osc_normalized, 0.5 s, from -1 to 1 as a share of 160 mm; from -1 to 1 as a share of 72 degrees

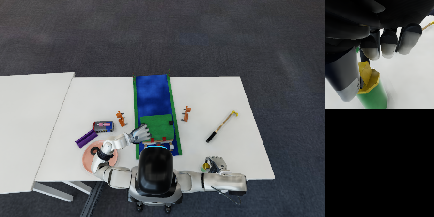R 135 -266 66, -4 41 -91, -100 -8 1, 25, tips -12 -79 124, -13 -116 124, -1 -83 78, 13 -85 73, 29 -88 66. L 240 72 193, 35 -6 -94, 28 -94 16, 28, tips 20 69 134, 19 110 132, 19 80 82, 32 83 74, 44 86 63. Camera -161 -29 1119, 51 1 -86, 5 -100 2

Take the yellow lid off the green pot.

[0.000, 0.000, 0.000, 0.000, 0.000, 0.000, 1.00, 0.000, 0.000, 0.000, 0.000, 0.000, 0.000, 0.000, 0.000, 0.000, 0.000, 0.000, 0.000, 0.000, 0.000, 0.000, -0.051, -0.226, -0.399, 0.114, -0.103, -0.075, 0.23, 0.000, 0.000, 0.000, 0.000, 0.000, 0.000, 0.000, 0.000, 0.000, 0.000, 0.000, 0.000, 0.000, 0.000, 0.000]
